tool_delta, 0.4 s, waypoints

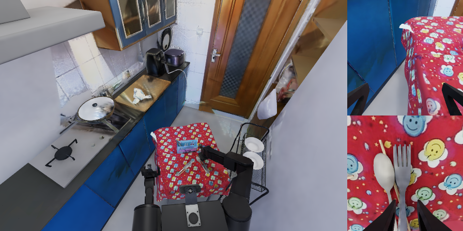R 256 1210 635, -1 100 4, 94 -1 34, 29. L -199 1156 541, -8 39 92, 100 0 9, 99. Camera 1253, -1 71 70, 100 1 0

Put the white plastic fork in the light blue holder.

R494497529500497501502 L503500500500500500500
